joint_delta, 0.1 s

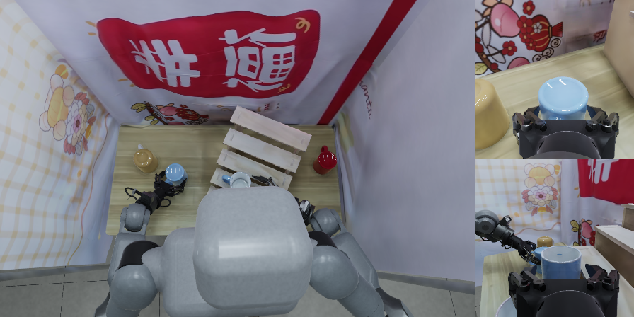R joints 66 -51 -143 124 21 11 -39, 260 -72 190, 49 84 -22, 87 -50 0, 89. L joints -84 63 143 -113 -8 20 26, 363 219 50, 71 -41 -58, -50 -86 0, 88. Camera 23 -17 1331, 29 -2 -96, -6 -100 0

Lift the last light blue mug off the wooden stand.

R554488450495477472518501 L514496484480492507504501
